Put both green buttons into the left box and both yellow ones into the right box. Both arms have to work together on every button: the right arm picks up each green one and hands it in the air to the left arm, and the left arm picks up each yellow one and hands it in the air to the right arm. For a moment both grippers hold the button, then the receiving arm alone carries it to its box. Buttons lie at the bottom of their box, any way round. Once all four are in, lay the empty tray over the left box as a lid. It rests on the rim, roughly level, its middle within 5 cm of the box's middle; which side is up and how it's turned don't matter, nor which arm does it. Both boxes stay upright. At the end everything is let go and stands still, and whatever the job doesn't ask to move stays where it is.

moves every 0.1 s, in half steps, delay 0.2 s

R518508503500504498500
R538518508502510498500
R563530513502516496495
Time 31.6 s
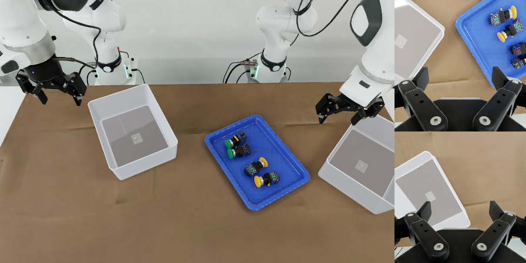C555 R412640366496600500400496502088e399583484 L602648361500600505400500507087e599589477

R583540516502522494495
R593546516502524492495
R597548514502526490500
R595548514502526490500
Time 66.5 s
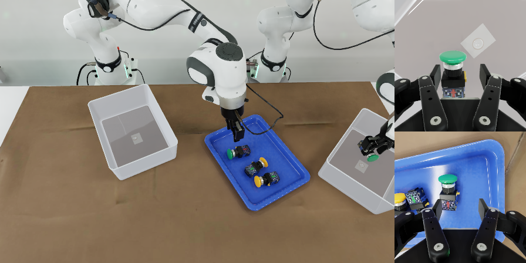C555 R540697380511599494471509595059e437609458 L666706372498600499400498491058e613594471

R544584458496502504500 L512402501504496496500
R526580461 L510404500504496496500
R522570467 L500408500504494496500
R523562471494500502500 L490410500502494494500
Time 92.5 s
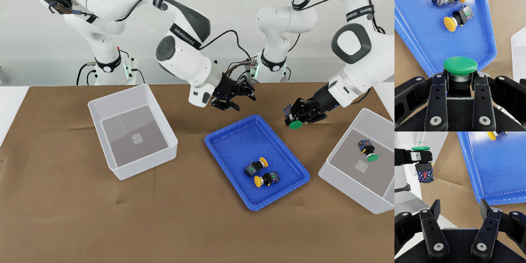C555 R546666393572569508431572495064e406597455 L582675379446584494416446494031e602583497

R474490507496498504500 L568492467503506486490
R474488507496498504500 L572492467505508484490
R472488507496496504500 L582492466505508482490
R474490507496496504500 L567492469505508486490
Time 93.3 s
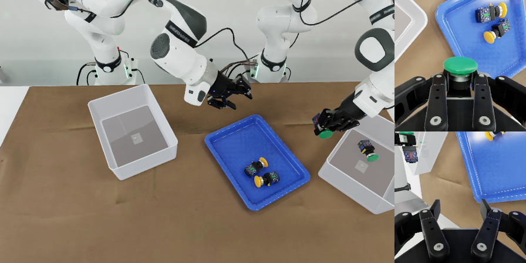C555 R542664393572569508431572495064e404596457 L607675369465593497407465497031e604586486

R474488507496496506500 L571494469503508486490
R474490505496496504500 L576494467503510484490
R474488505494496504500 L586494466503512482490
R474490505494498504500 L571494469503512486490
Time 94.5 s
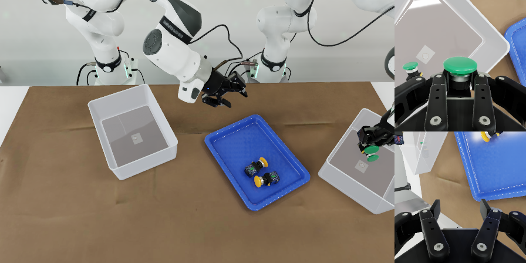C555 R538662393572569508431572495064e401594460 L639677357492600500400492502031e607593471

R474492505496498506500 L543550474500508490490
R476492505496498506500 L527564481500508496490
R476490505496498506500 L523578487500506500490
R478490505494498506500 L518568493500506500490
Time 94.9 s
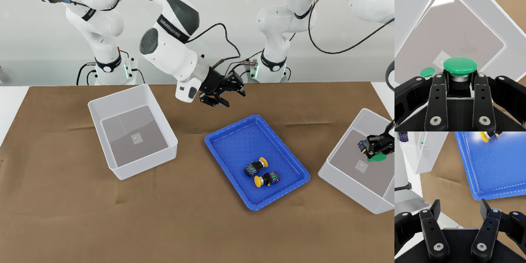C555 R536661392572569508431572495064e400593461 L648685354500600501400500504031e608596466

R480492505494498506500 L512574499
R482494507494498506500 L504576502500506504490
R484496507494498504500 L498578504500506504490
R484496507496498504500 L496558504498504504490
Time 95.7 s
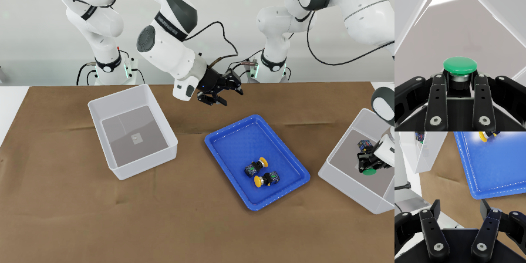C555 R534660393571570508430571494064e400591463 L651706353503600502400503505031e609602459

L488530499498504508490
L488526499496504508490
L488524499496504508490
L488522499496504508490
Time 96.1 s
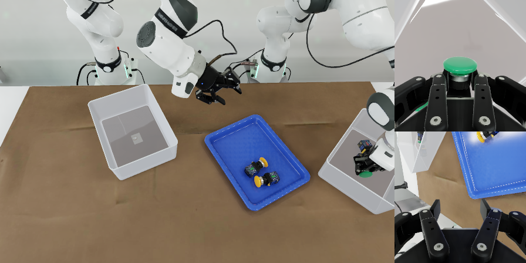C555 R533659394570571507429570492064e401590466 L651711353503600503400503506031e609603457

L488522501498504508490
L488520499498504508490
L488516499498502508490
L490512500498502508490
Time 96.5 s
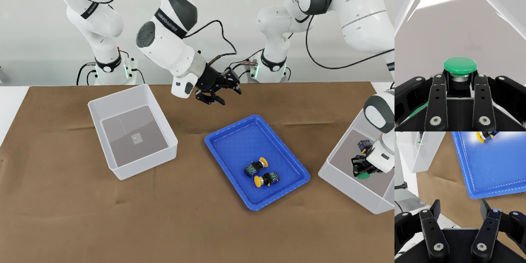C555 R533659393570571507429570492064e401590466 L651714353503600502400503506031e609604457

L490506500498502508490
L490502500496502508527
L490500498496502508527
L490502500496502508527
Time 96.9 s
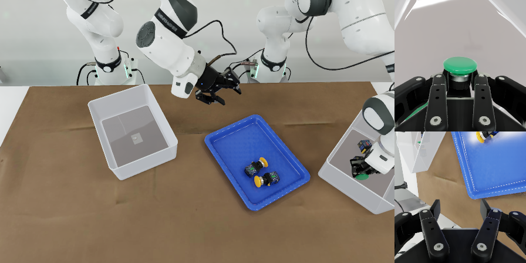C555 R533659393570571507429570492064e401590466 L651715353503600503400503506031e609604456

L492502502498502508521
L494500504500502506509
L496500504
R504498500 L496498504
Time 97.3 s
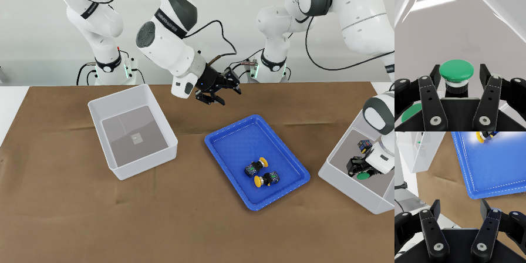C555 R533659393570571507429570493064e401590466 L650716353500600501400500507058e609604456

R504498500 L496498504
R504498500 L496496504
R504498500 L498496504
R504496500 L498496504
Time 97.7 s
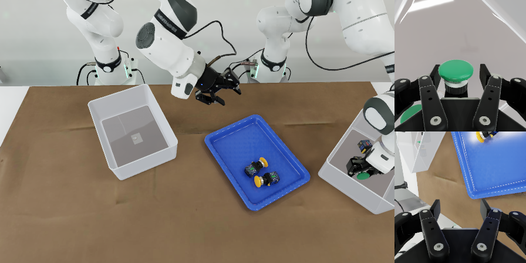C555 R533660393570571507429570493064e401590465 L650716353499600501400499507058e610604456

R504496500 L498496504
R504496500 L498496504
R504496500 L500496504
hold
hold
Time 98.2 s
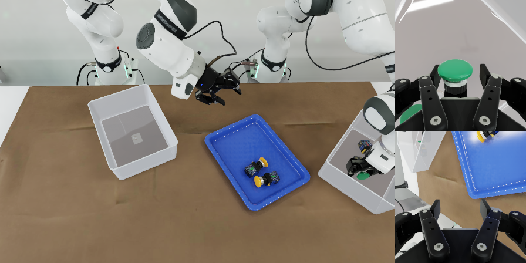C555 R533659393570571507430571493064e401590465 L650716353499600501400499507058e610604456

hold
hold
hold
L500480500
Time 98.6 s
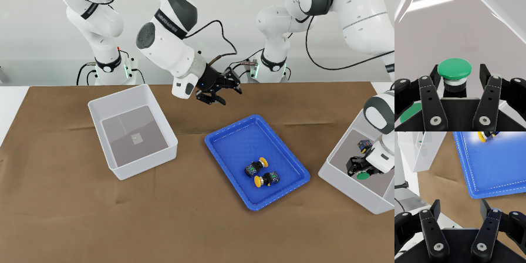C555 R533659393570571507430571493064e401590465 L650715353499600501400499507058e610604457

L500458500
L502414498
L504376498
L504350494
L508338494
L490354494500504492500
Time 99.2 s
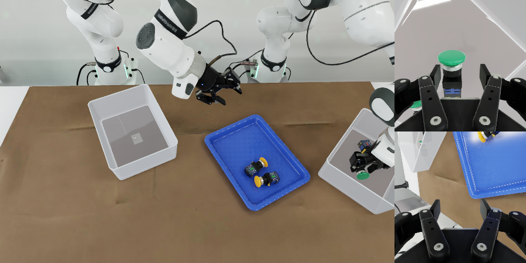C555 R533659393570571508430571493064e401591465 L648701354496600501400496507058e609600461

L474372491500508492500
L454414488500522492500
L441448485498536494500
L429480485498544494500
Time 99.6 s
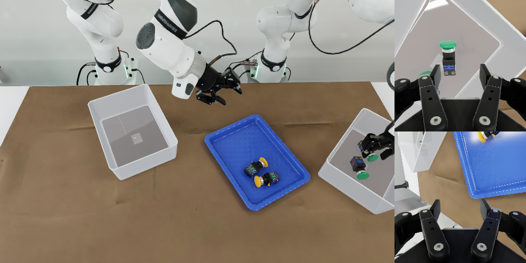C555 R533659393570571508430571493064e401591465 L644679354495600500401495512058e608595467

L423500486498548496500
L444506493500536494500
L442512497498538496500
L438514497496542496500
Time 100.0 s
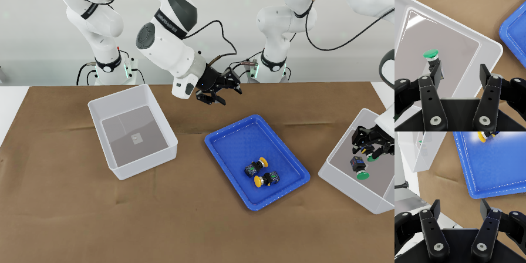C555 R533659393570571508430571493064e401591465 L632676352494600499405494531058e606594469

L454510498496534496500
L444514495494536496500
L438518493494540496500
L452516494494532496500
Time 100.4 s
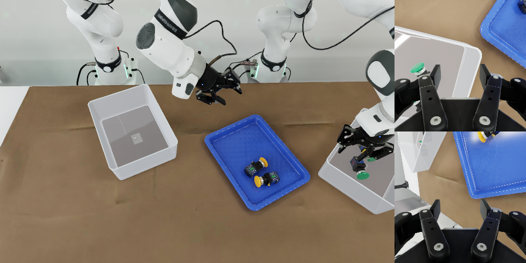C555 R533659393570571508430571493064e401591465 L621678352492600500414493551058e604593470

L444520493494534498500
L436524491492538498500
L448520492494532498500
L438526491494534498500
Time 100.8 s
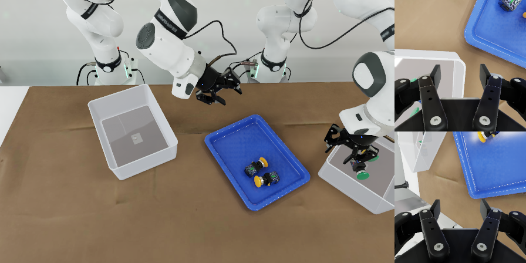C555 R533659393570571508430571493064e401591465 L612681352491600500426493566058e602593470

L432528491492536500500
L442526489492532500500
L436532489492534500500
L431536487494536500500
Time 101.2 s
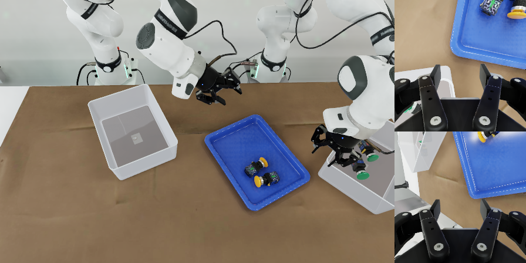C555 R533659393570571508430571493064e401591465 L601684351490599500439494579058e601593470

L439534487494532502500
L439538483494530502500
L447538480494526502500
L453538478494522502500
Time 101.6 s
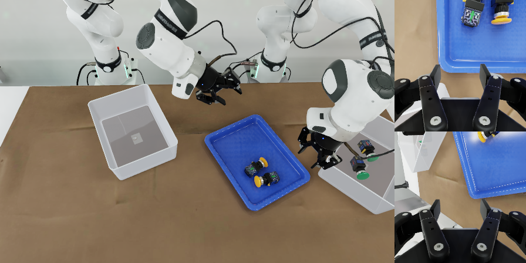C555 R533659393570571508430571493064e401591465 L591688352489599500454494589058e599593470

L459536476494518502500
L465532476494516502500
L475526477496512500500
L479524477496510500500
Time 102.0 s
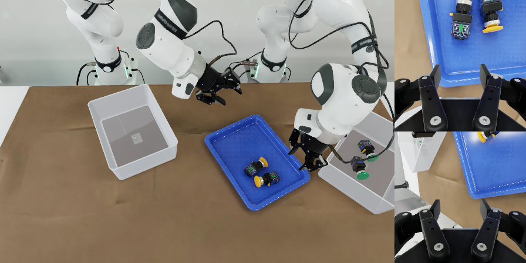C555 R533659393570571508430571493064e401591465 L584692352488599500464495593058e598594469

L481522477496508500500
L481522475496508502500
L479522475496508502500
L479522475496508502500
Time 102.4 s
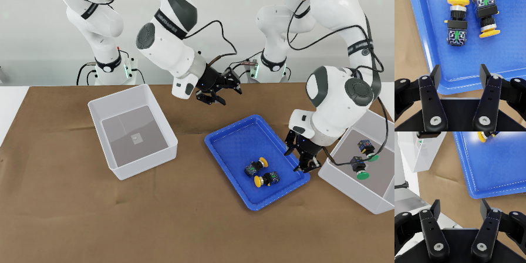C555 R533659393570571508430571493064e401591465 L582693352488599501469495595058e597594468

L481520475496506500500
L487518475
L491516476
L495514476
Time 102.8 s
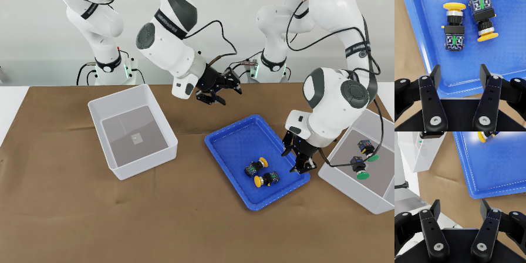C555 R533659393570571508430571493064e401591465 L580694352487599501472495596058e597595468

L497514476
L497514476
L497512478
L497508482
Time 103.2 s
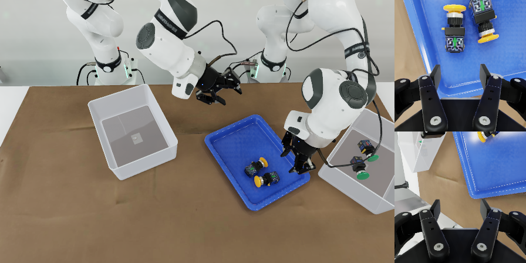C555 R533659393570571508430571493064e401591465 L579695352487599500473496596058e597595467

L499502486
L500496490
L502494494
L502496500
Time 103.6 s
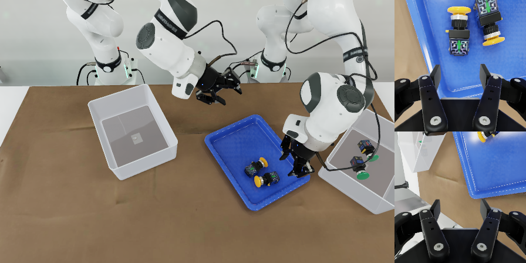C555 R533659393570571508430571493064e401591465 L579697349487599500473497596058e596596466

L502498504
L502500506
L502500506
L502500506
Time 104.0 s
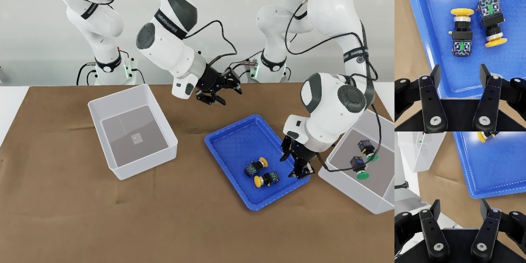C555 R533659393570571508430571493064e401591465 L579696349487599499473497596058e596596465

L502500504
L502500504
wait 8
L488506499500500492500
L474512497501500484500
L460528496501500480500
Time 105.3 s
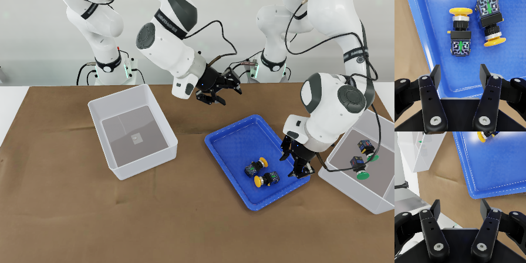C555 R533659393570571507430571493064e401591465 L579696349488599500473497596058e596596465

L450540492503498478500
L462556488501498484500
L479566485500496490500
L495552482
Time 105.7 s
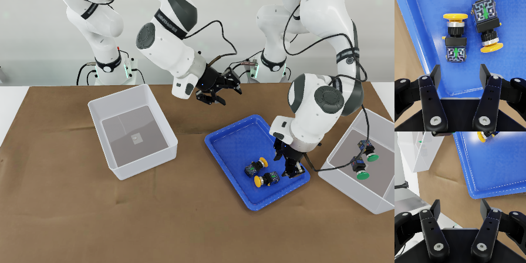C555 R533659393570571507430571493064e401591465 L572700351499600501474499597058e593597464

L505548482
L505540482
L503536484
L499532486
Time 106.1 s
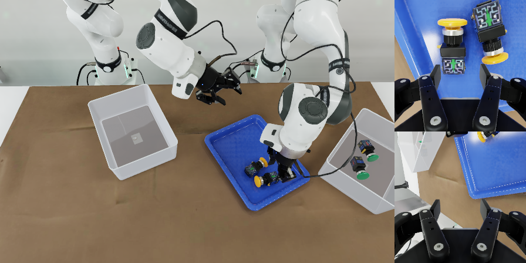C555 R533659393570571507430571493064e401591465 L572707350501600502474498596058e591600461

L499530488
L498530490
L498528490
L498528492
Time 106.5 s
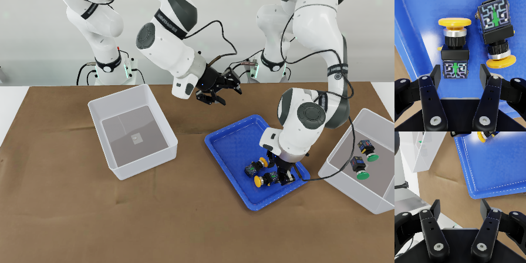C555 R533659393570571507430571493064e401591465 L572711350501600502474498596058e591601459

L498528492
L500524494
L500518494
L500514496
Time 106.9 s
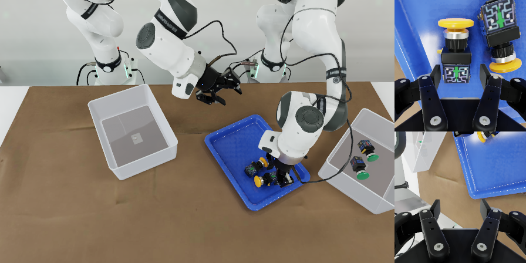C555 R533659393570571507430571493064e401591465 L572714349501600502474498596058e591602458

L500510496
L500508496
L500508496
L500508498
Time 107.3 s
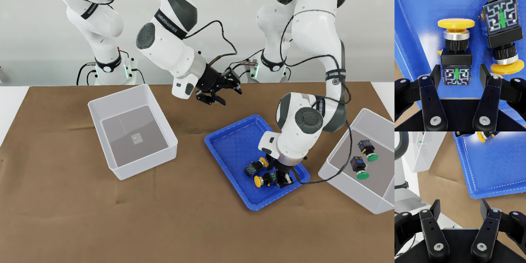C555 R533659393570571507430571493064e401591465 L572714349501600502473498596058e591603458

L500508500
L500504500
hold
hold
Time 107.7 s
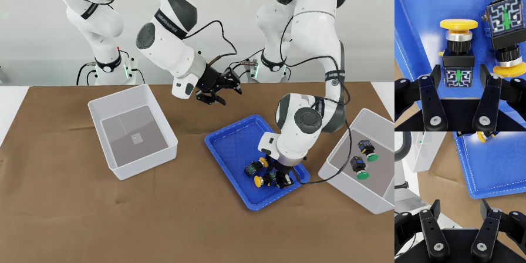C555 R533659393570571507430571493064e401591465 L572715349501600501472499596058e591603458

hold
L500498500500502502460
L500498500500502502460
R496500498 L500498500500502502460
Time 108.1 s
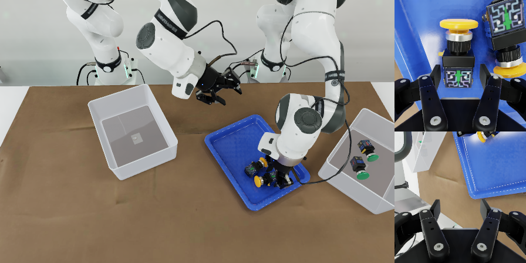C555 R533659393570571507430571493064e401591465 L572716348501600501472500596057e591603458

R494500496 L500498500500502502460
R488502493 L500476500500502502460
R482502489 L500454502500502502460
R477502487 L490426506502496504460
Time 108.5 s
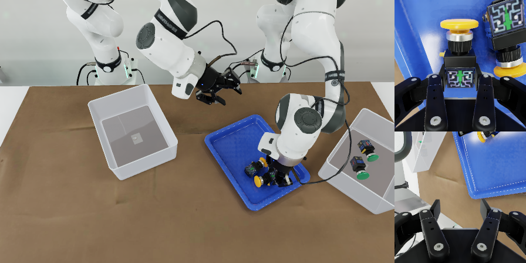C555 R533659393570571507430571493064e400591465 L572715348501600501472500596040e591602458

R471502485 L481402513504492506490
R473502487 L477404517506490506490
R467504486 L457418528511478515490
R463506486 L436438537515466523490
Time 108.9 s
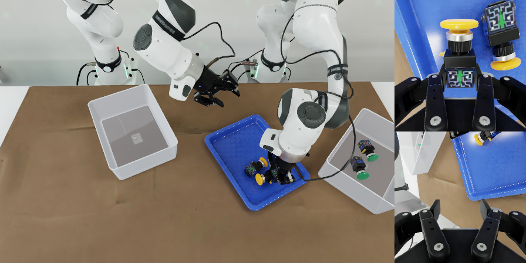C555 R531660390570571506429571494064e400591465 L572706348501600500471500596040e591600460

R455506484 L420452544519458527490
R449508484500494500500 L414458546519454529490
R447508484500492500500 L412458548521454529490
R449506486500492500500 L412456550521454529490
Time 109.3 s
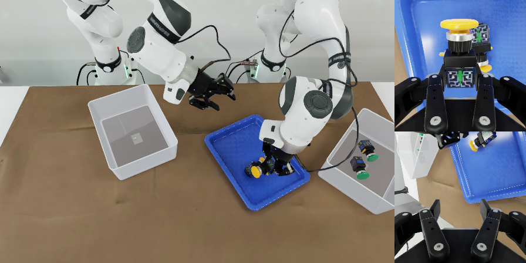C555 R526660386570571505429570495064e398591465 L563700353490599506454490588040e591598464

R451506488500492498500 L411454554521454529490
R452506488500492498500 L413452558519452529490
R452504488500492498500 L413454562519452529490
R452504490502492496500 L415454564519452529490
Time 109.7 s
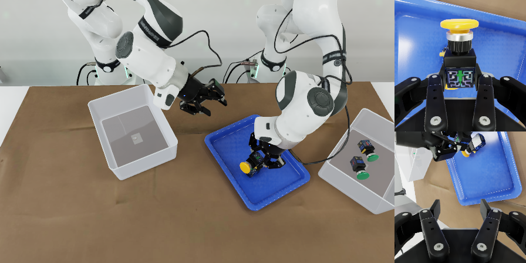C555 R519661382569572504428569495064e396591464 L551696358475596510437476574040e591596466

R452504490502492496500 L415454564519452529490
R452504488502492496500 L415454560517452527490
R454502488500492496500 L415456560517452527490
R454502488500490494500 L415456560517452527490
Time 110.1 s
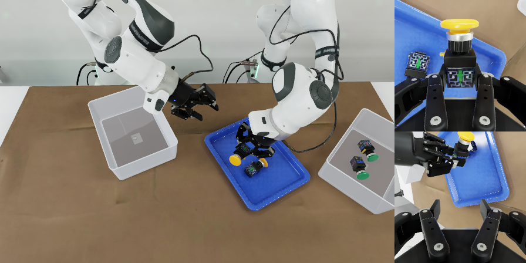C555 R513662378569573504427569496064e394591465 L540691365460591511426461554040e591593470

R456502488500490494500 L415456560517452529490
R458502488502490494500 L417456560517452529490
R462500488502492494500 L419454560517452527490
R470498491502492494500 L425456557515454525490
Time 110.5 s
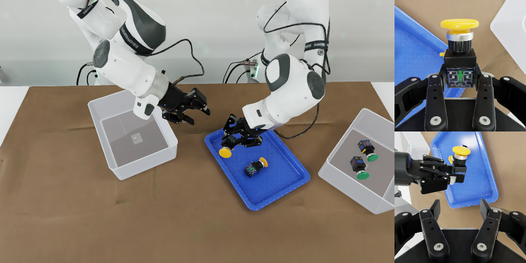C555 R506663374568573504427568495064e392591465 L527687372446584507421447531040e591590477

R478496495502490492500 L444462548511464519490
R484494499502490492500 L452466542509470516490
R488494501502490492500 L458468536509472516490
R490494504502490492500 L461468532509476516490
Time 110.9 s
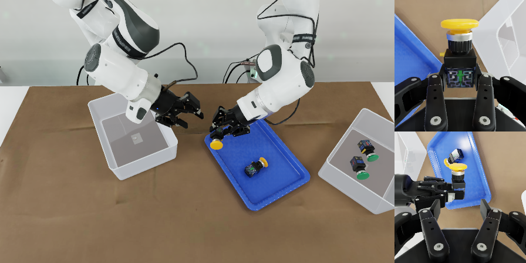C555 R502664372568574503426568496064e391591465 L518683378438578501423438512040e591587483

R492494504502490492500 L463472530507478514490
R492494504502490492500 L467472527505482512490
R494494504500490492500 L475474521504486510490
R494496504500490492500 L477474521504488508490
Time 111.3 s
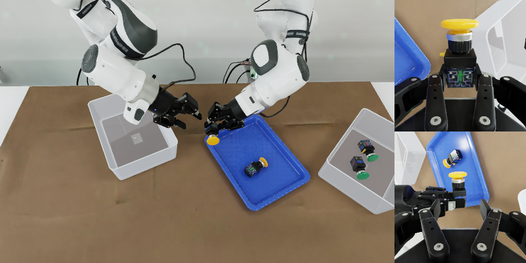C555 R501664371567574504426568496064e391591465 L514682380433575497425433502040e591586486

R494496506502490492500 L477474519504488508490
R494496506502490492500 L475474521504488510490
R494496504502490492500 L473474521504488510490
R494494504502490492500 L477476521504490510490
